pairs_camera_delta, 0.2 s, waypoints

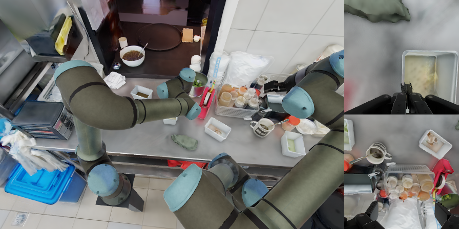R 433 -93 719, 2 10 100, -99 -11 3, 87. L 32 -23 1068, -14 54 83, -99 -16 -6, 3. Camera 957, 2 -55 -84

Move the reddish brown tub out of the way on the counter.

L: position x=-1 y=+4 z=+0 rotation rx=+0.2 ry=+0.2 rz=-0.4 grip=-3
